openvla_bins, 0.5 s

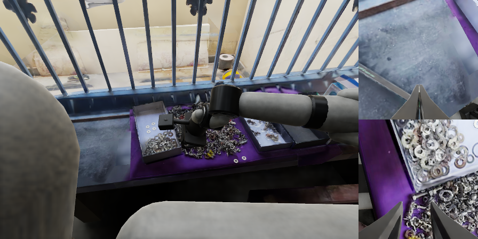R 19 74 583, -32 55 77, 2 -81 59, 32. L -371 50 549, 34 24 91, 92 10 -37, 0. Base. Camera 549, 1 -69 -72

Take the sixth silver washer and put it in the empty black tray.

181 138 123 116 148 112 92 98 131 123 118 105 169 0 128 128 128
